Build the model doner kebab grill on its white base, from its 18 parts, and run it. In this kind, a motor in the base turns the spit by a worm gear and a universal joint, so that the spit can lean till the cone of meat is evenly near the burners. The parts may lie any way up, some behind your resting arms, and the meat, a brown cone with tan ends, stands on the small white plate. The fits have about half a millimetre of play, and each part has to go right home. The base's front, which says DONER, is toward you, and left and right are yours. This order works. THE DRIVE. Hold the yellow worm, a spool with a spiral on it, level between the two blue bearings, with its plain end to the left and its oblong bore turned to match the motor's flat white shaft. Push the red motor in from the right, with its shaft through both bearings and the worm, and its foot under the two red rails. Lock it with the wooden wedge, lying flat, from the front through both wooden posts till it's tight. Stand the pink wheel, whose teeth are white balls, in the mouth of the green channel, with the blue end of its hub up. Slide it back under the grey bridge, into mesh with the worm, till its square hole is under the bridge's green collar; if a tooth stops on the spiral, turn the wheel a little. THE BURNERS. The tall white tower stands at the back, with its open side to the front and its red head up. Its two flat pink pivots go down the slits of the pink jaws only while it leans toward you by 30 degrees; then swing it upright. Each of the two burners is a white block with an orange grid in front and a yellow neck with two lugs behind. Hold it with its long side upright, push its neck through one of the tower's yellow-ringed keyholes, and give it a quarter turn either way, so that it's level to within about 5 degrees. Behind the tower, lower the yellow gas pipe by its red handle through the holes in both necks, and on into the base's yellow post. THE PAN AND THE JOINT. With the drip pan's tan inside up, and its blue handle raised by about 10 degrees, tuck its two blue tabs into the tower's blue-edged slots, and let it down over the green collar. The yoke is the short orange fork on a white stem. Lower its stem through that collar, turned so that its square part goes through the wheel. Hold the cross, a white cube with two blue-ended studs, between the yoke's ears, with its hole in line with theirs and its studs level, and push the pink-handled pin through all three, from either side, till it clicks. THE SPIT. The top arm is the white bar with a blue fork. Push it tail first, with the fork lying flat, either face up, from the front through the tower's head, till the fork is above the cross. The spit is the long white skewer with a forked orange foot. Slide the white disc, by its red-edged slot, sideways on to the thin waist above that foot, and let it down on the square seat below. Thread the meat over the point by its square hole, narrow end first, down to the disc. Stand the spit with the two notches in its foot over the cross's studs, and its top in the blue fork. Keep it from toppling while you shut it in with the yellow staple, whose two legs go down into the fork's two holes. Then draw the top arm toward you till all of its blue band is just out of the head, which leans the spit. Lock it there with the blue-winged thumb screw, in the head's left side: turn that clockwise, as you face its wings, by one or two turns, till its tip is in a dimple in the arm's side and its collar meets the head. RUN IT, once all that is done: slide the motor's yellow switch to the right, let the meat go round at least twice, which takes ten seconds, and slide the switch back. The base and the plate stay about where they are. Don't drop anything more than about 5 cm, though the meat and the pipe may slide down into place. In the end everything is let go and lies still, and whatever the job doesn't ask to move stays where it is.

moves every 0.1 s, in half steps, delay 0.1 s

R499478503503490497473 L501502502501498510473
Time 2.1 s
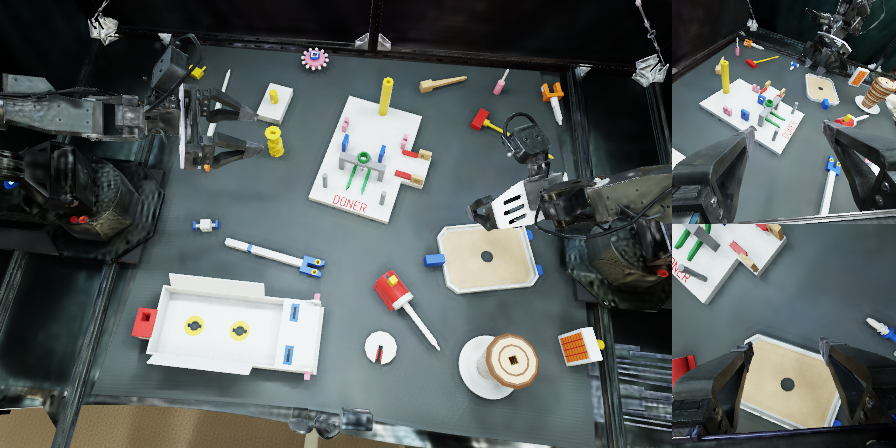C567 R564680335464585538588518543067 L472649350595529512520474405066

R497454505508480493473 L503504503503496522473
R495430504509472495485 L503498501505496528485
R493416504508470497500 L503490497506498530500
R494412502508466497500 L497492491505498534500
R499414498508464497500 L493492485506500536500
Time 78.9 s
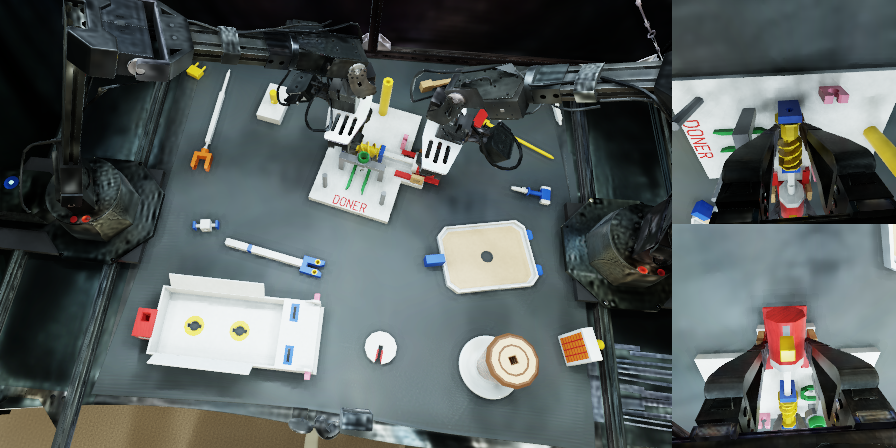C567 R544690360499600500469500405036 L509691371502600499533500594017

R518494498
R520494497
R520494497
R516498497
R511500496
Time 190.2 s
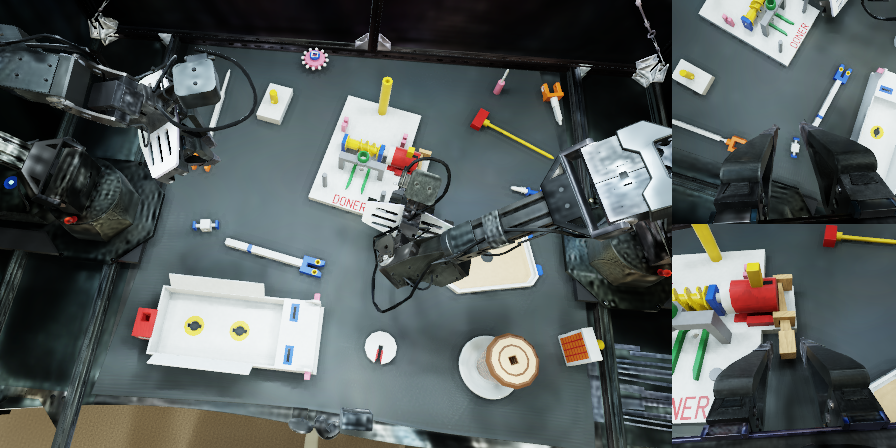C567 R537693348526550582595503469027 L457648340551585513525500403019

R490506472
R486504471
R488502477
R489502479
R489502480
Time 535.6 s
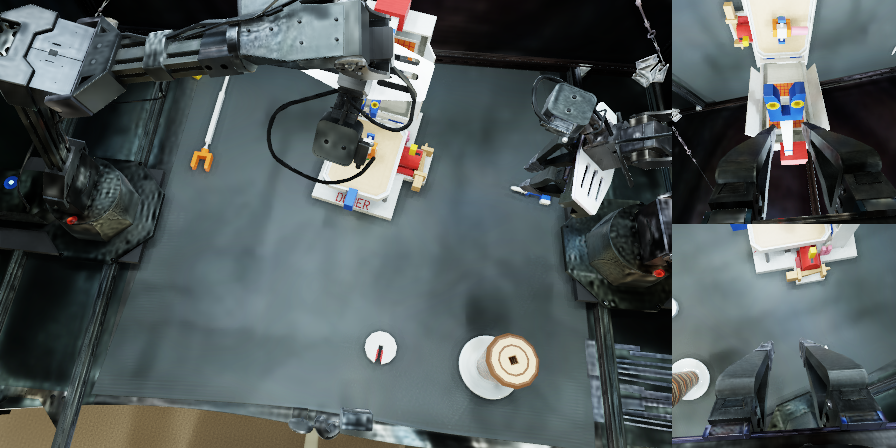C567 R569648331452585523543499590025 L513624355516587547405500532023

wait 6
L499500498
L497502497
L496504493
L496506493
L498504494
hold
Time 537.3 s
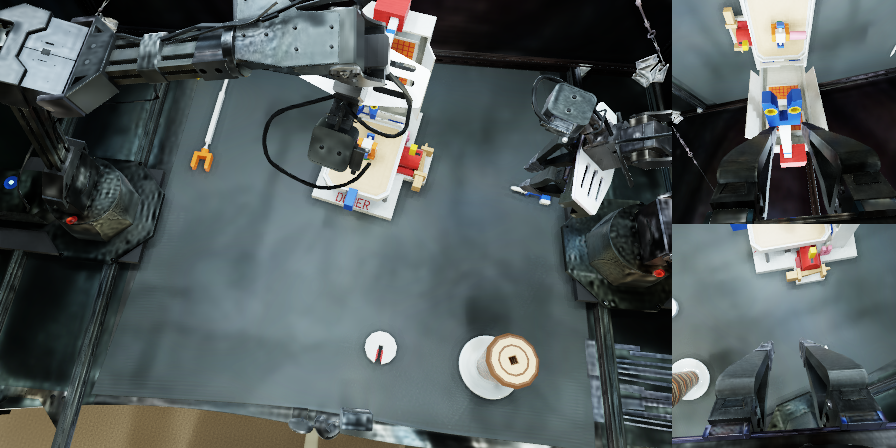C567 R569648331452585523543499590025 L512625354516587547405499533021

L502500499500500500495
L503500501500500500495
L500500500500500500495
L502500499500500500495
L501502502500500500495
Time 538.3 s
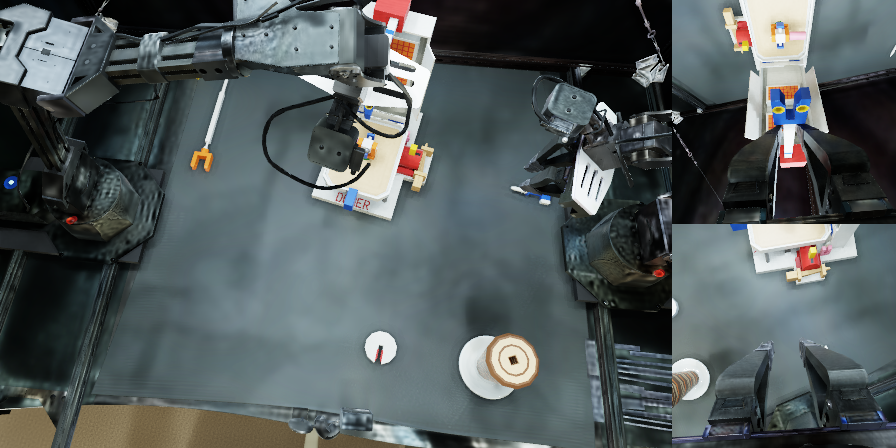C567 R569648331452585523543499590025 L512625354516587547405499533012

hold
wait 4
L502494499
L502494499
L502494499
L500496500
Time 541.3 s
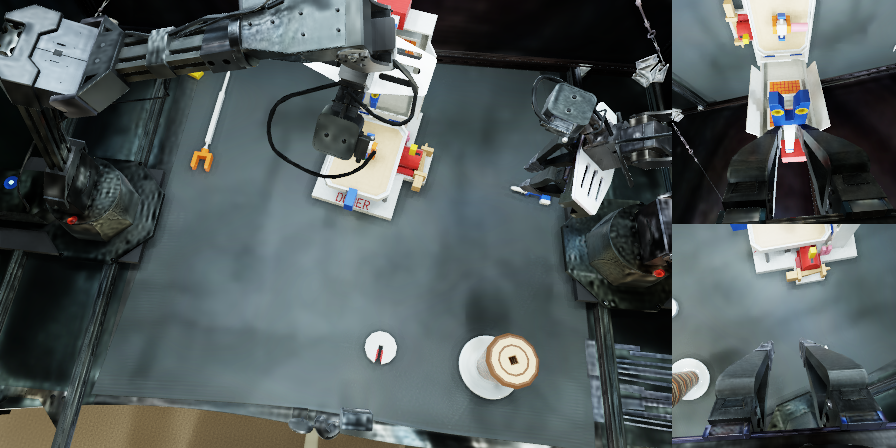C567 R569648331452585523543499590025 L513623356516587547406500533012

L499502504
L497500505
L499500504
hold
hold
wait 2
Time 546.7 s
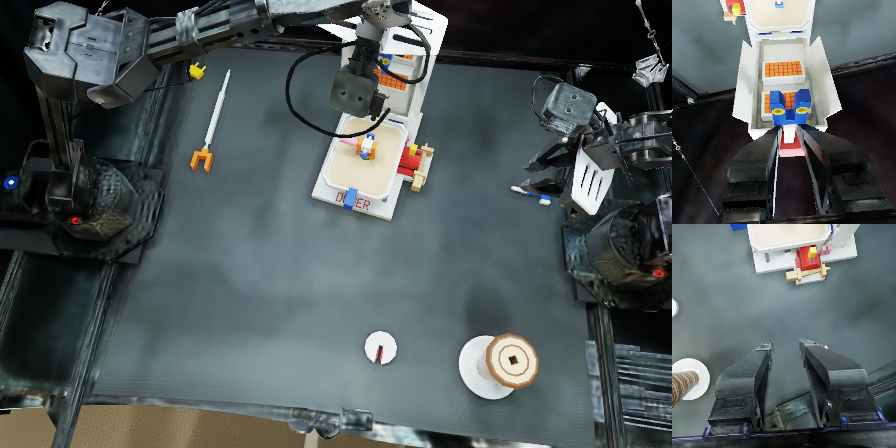C567 R569648331452585523543499590025 L518623371516587547405499532012

L504500513
L503500514
L504500511
L501498508
L501498504
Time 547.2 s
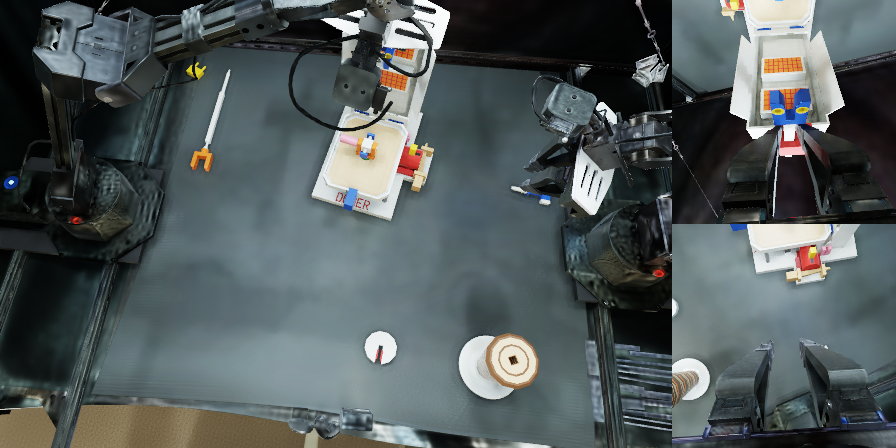C567 R569648331452585523543499590025 L518624373515587547405499532012

hold
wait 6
L502500499500500500514
L499498503500500500512
L498500501500500500507
hold
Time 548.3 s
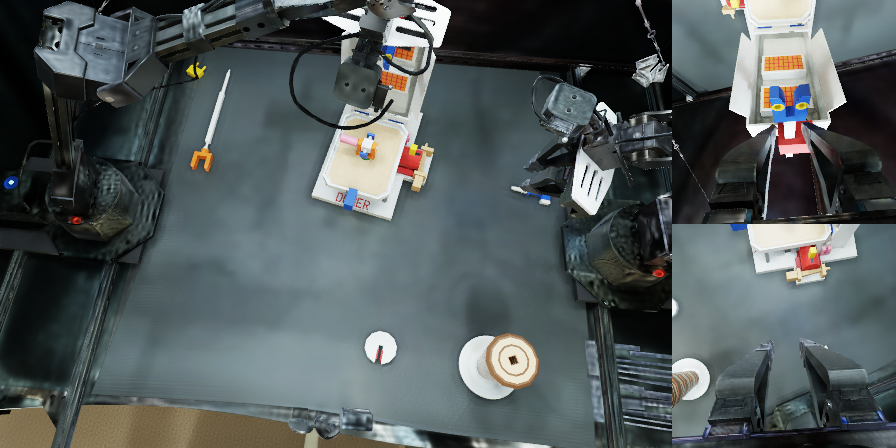C567 R569648331452585523543499590025 L519623374516587547405500533023

hold
hold
hold
hold
hold
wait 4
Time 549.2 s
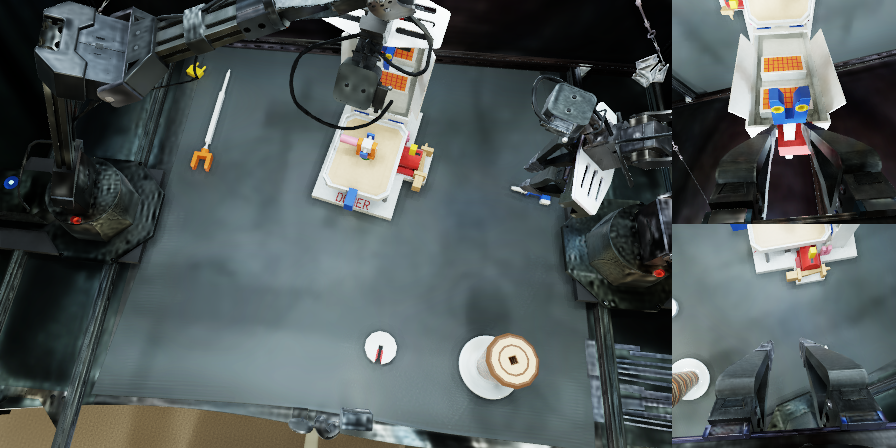C567 R569648331452585523543499590025 L519624374515587547405499533023

L500496500
L491472486499496498535
L484450472498490494535
L472450484494480487522
L463464498489470480500
L460478511489466479500
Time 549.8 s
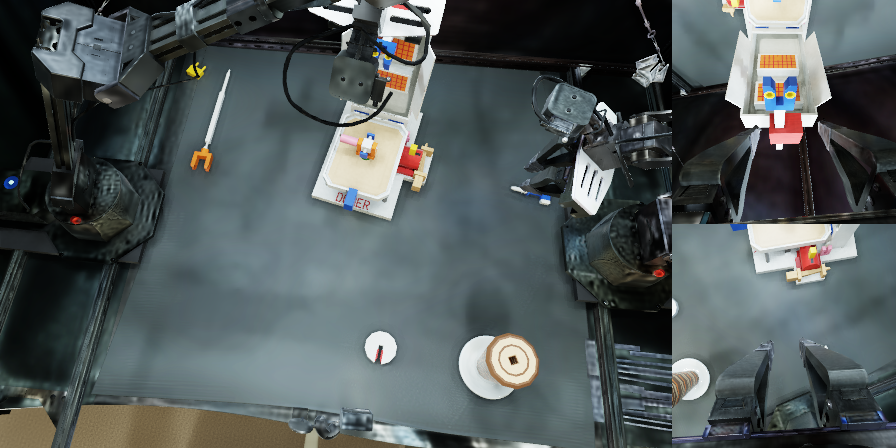C567 R569648331452585523543499590025 L515618372515588546403504525058

L460490518489464480500
L460502518487462481500
L463506515487462481500
L461506515487462481500
L461510515488462483500
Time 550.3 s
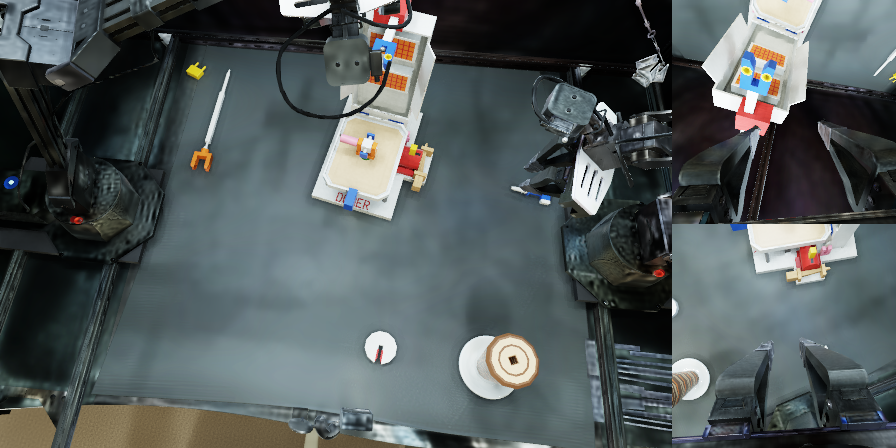C567 R569648331452585523543499590025 L506616374516589543402520495058

L460512513488462483500
L461514511488462483500
L461512509487462481500
L458514508488460483500
L456516506486460484500
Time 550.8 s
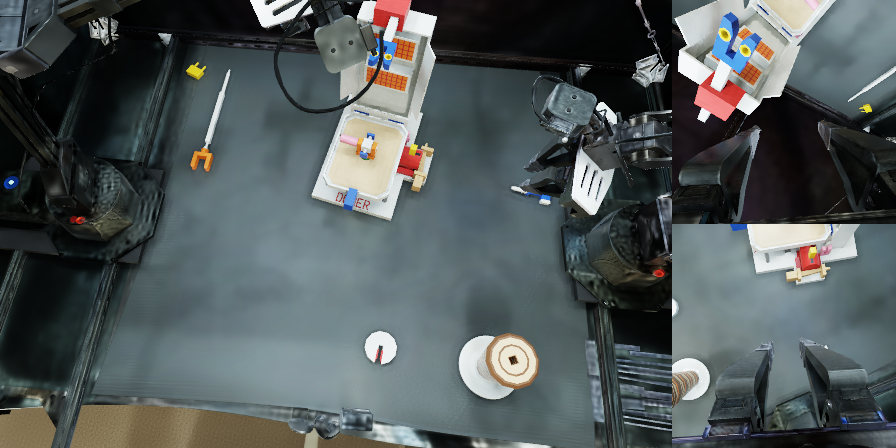C567 R569648331452585523543499590025 L497618376517590539412531465058

L458520506486462484500
L457522504486460484500
L457524504486460484500
L458526499487460485500
L458524501487460485500
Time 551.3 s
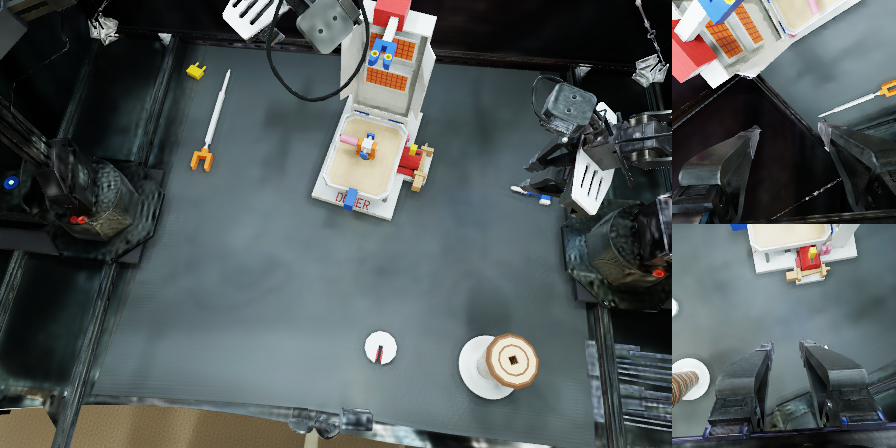C567 R569648331452585523543499590025 L486621377518592535432537437058

L460528499487460485500
L461530498487460485500
L461536498485460488500
L464540499486460490500
L468546504484458491500
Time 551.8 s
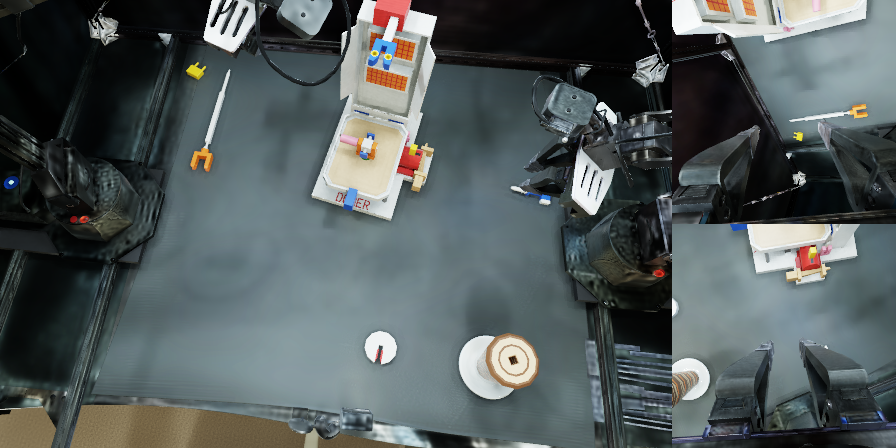C567 R569648331452585523543499590025 L476625376518593532459536416058

L472550505485458492500
L472554505485458494500
L472556505484458497500
L474556504484458497500
L474558504485458499500
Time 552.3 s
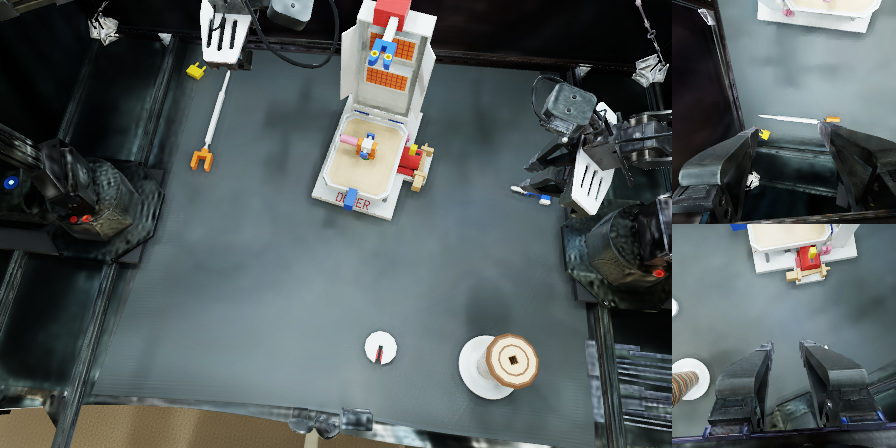C567 R569648331452585523543499590025 L468635376515595526490528404058

L473558503485458499500
L472558503487456498500
L473556501487456498500
L472556499487458500500
L472556497485458501500
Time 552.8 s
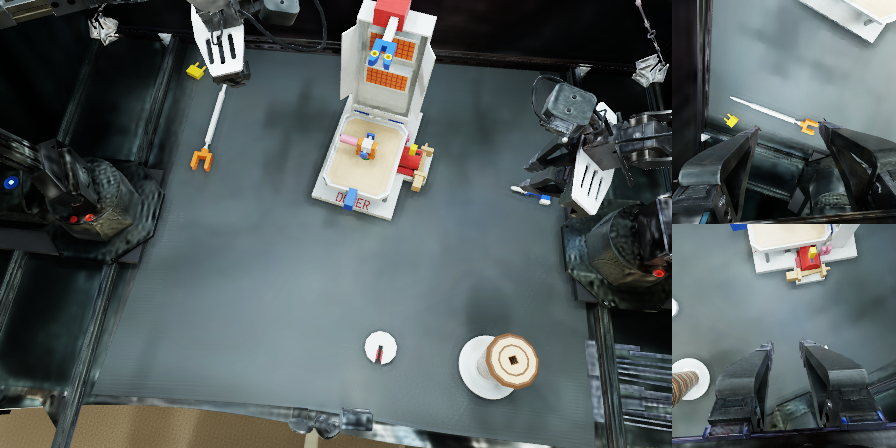C567 R569648331452585523543499590025 L461645376510597521523518404058

L469556496485456501500
L469554496487456500500
L469552496488456502500
L470552493488456502500
L468552494488456502500
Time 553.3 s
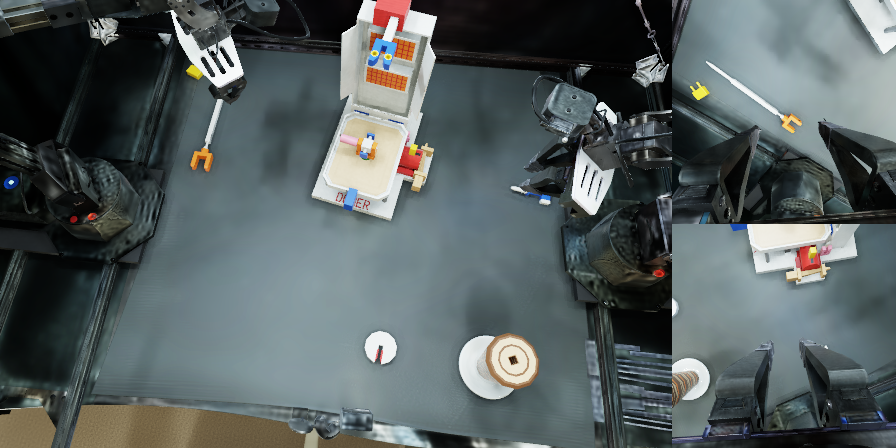C567 R569648331452585523543499590025 L454655375506599515554509416058

L470550491488458502500
L468552492488456502500
L469550489488456502500
L468550487488456502500
L468550485489456504500
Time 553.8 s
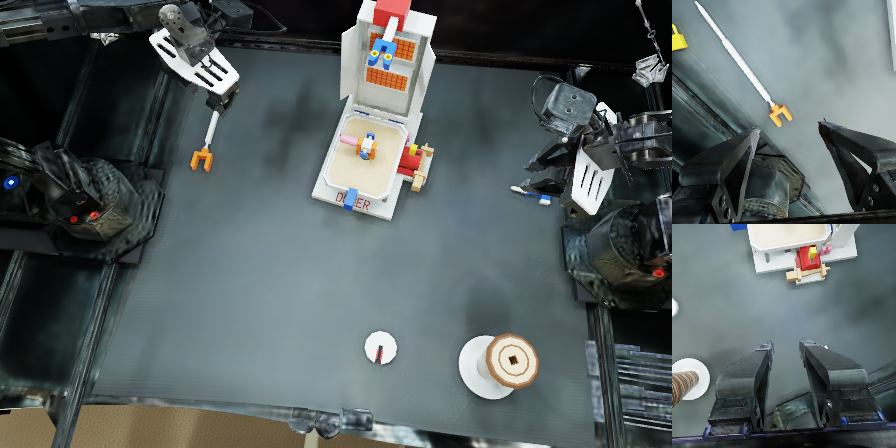C567 R569648331452585523543499590025 L447664373503600508579502439058

L467548484489456504500
L467548484489456506500
L470550485489458506500
L471548482489460506500
L472544484491462503500
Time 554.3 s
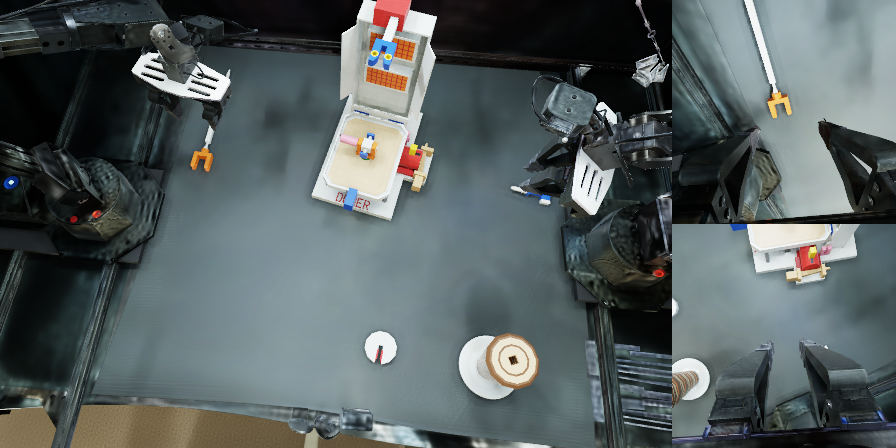C567 R569648331452585523543499590025 L440673369501600502595500468058

L479532488493474504500
L487530494495484504500
L492532494496492506500
L495532497496494506500
L495532497496496506500
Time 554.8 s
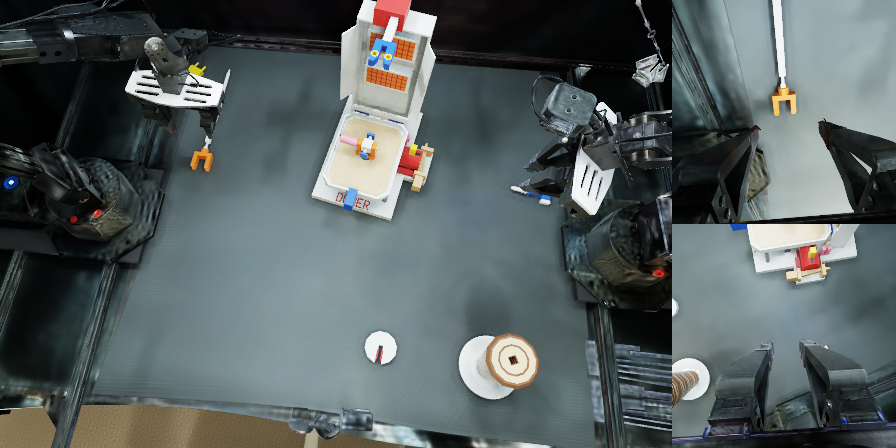C567 R569648331452585523543499590025 L437678368501600500598499482058

L495530497496496506500
L495530497496496506500
L495530497496494506500
L493526498496496506500
L495520497496496506500
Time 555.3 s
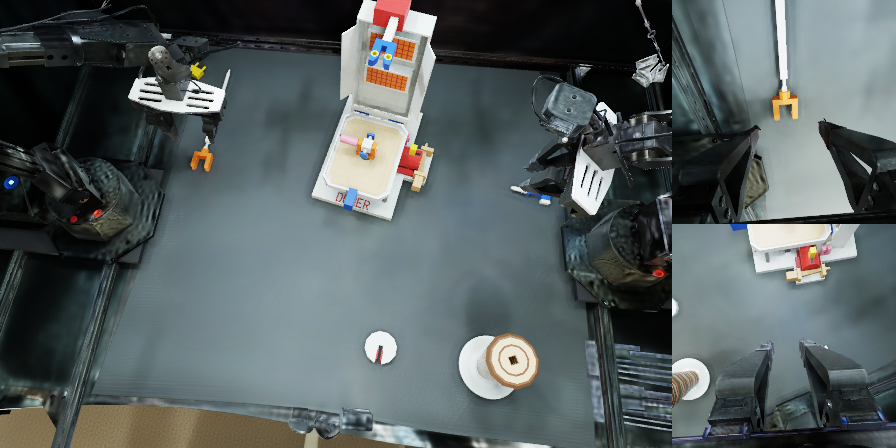C567 R569648331452585523543499590025 L437682368501600500599499484058

L495516497496498506500
L495514497496498506500
L495514497496498506500
L495512497496498506500
L497510497
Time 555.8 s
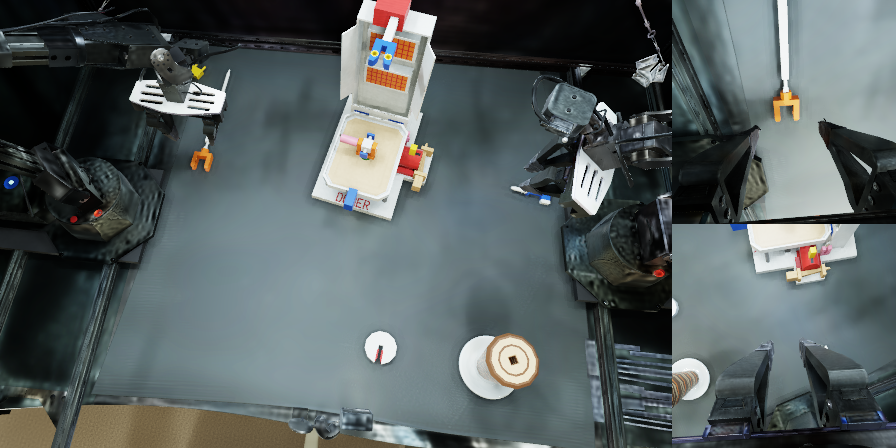C567 R569648331452585523543499590025 L436683367500600499599500484058

L499504498
hold
hold
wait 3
L501522502
L503540501
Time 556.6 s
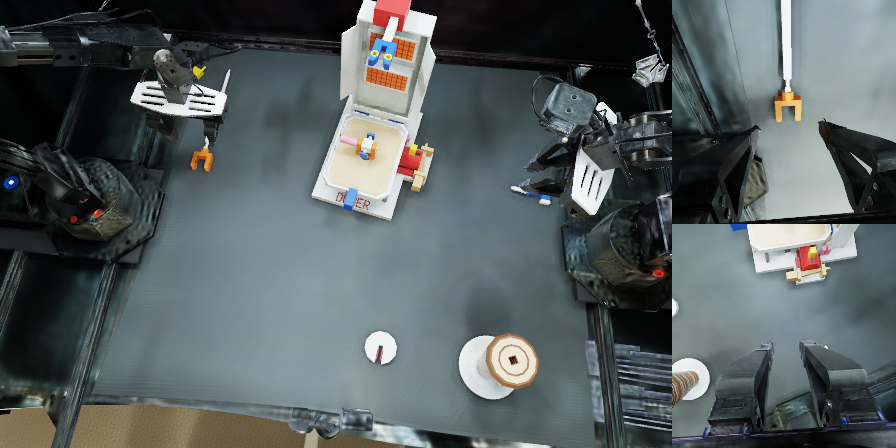C567 R569648331452585523543499590025 L436684367499600498599501485058

L503546501
L500530500
L500524500
L498526501
L498524501
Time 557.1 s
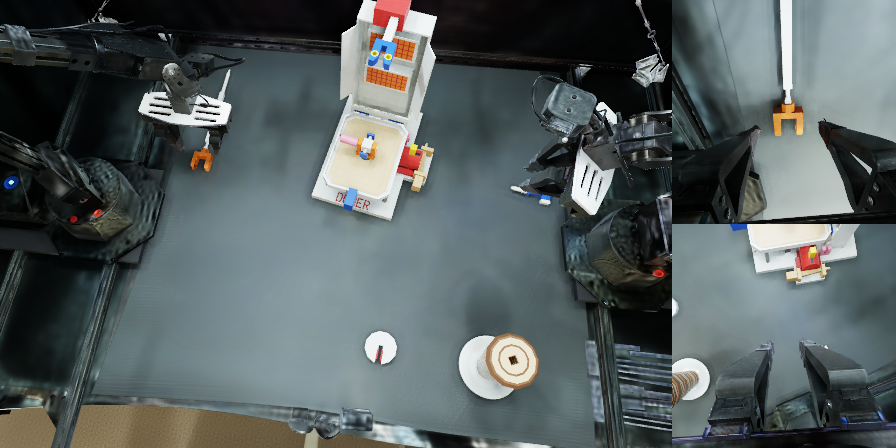C567 R569648331452585523543499590025 L436692367499600497599501485058

L498522501
L498520501
L498518501
L498516501
L498516501
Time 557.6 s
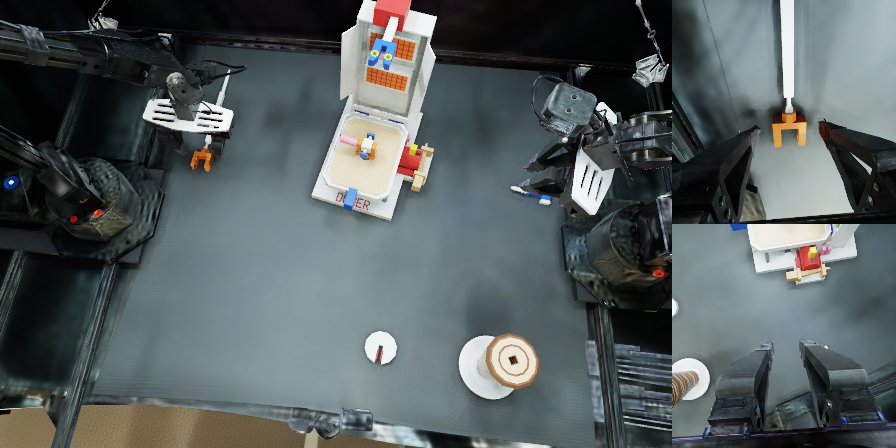C567 R569648331452585523543499590025 L436696367499600497599501485058

L497512499
L500506500
hold
hold
hold
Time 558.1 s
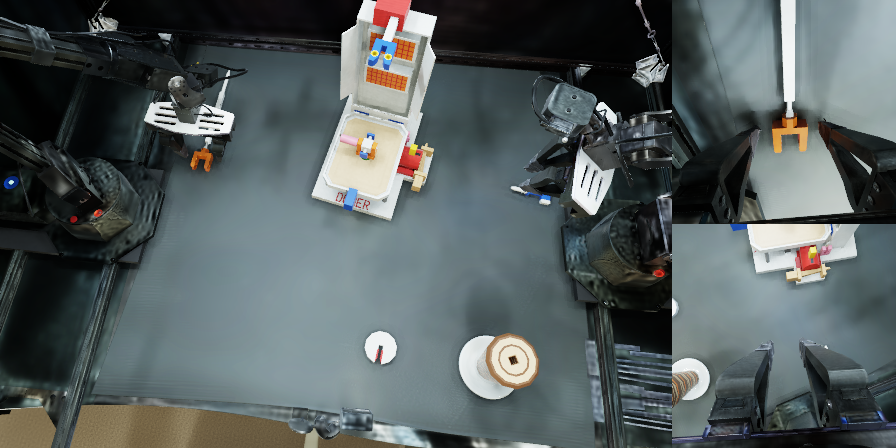C567 R569648331452585523543499590025 L436698367499600497599501485058

L498500501501500497460
L497500499501500497460
L498500501501500497460
L500498500500500500467
L500498500500500500467
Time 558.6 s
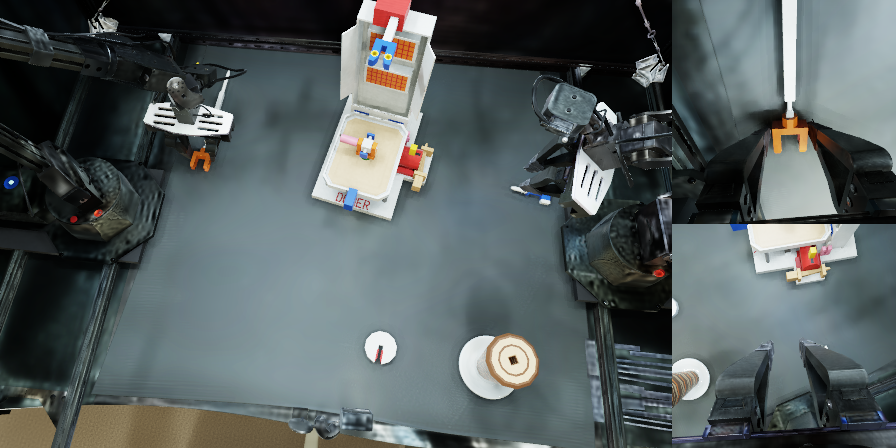C567 R569648331452585523543499590025 L436698367499600498599501485034

L503498501500500500467
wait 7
R500500500500500500540 L510470499501504496490
R500500500500498500540 L518442496499510492490
R500500500500500500527 L520442496499512492490
R501500502500500500507 L527460480494518487490
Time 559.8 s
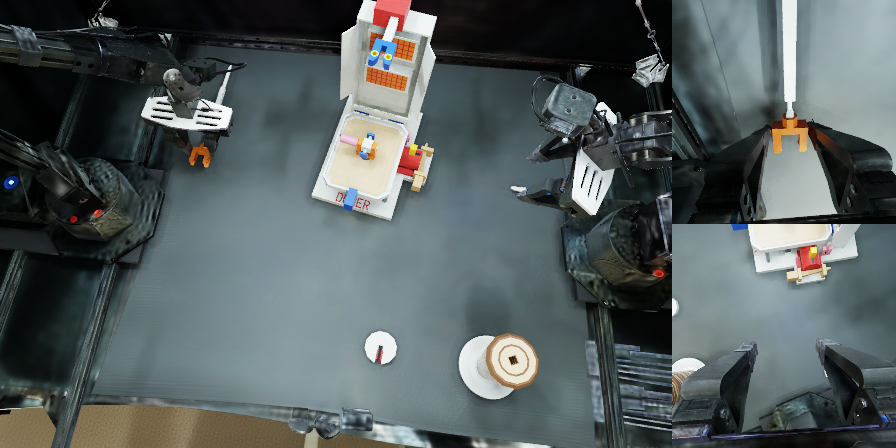C567 R569648331452585523542499591062 L437692367501600497599498483034

L533474466486526484490
L539478458483532480490
L537482454481532481490
L541482453482532479490
L542482454484532476490
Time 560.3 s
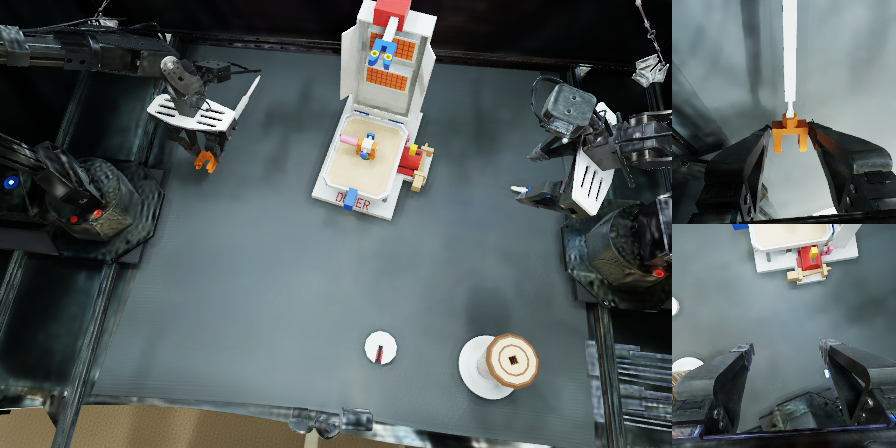C567 R569648331452585523542499591066 L444687359511598485592484464034

L545482458485530473490
L543480458486530471490
L543480458486530471490
L544476460488528470490
L546472461490528470490
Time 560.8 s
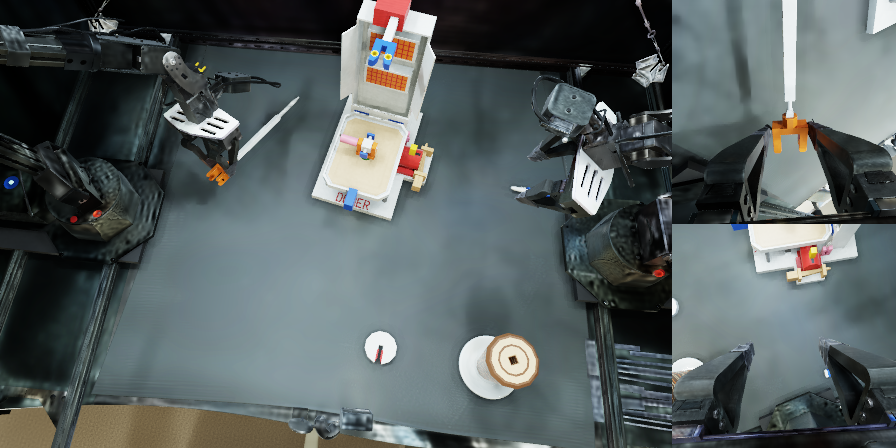C567 R569648331452585523542499591066 L452684351525592470576462447034

L549468463491528467490
L550466466492528465490
L550464466492526463490
L551462468494524462490
L549460469496524461490
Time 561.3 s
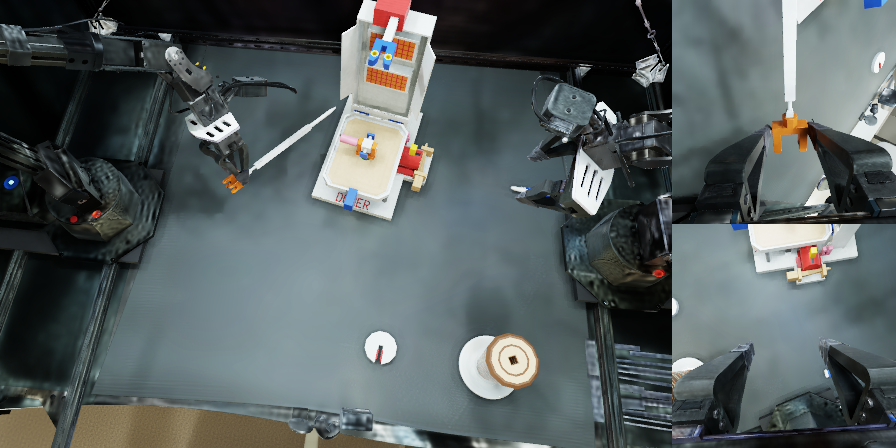C567 R569648331452585523542499591066 L461677344539582459551443435034

L549458471497524461490
L550454473499522460490
L551454475501520460490
L549454475501520460490
L551454477501520458490
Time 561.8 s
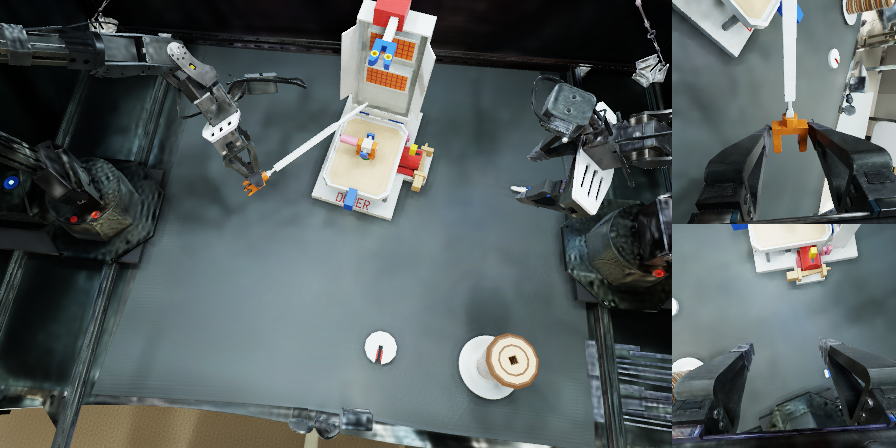C567 R569648331452585523542499591066 L471669339554569451521433429034

L554454473501520458490
L559458470501520458490
L563462466501522460490
L566466465501522460490
L570468462501520460490
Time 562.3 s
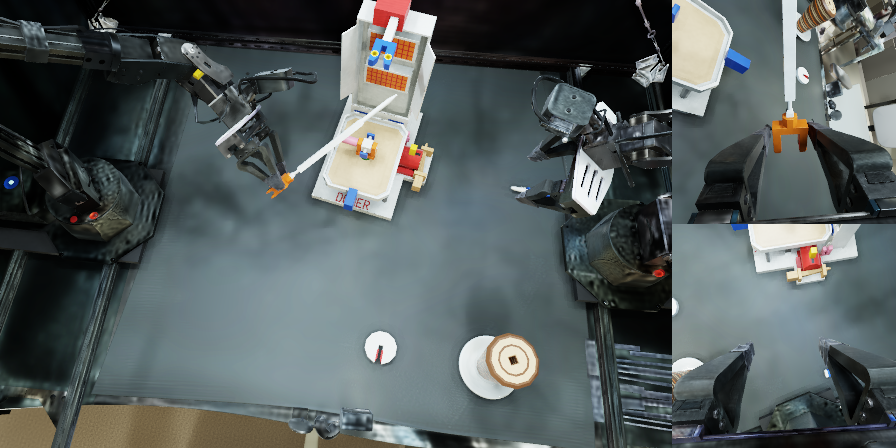C567 R569648331452585523542499591066 L482661333563552443488434426034

L571472461501518458490
L573472461501518458490
L574474463502514457490
L576476462504512454490
L578482461504508454490
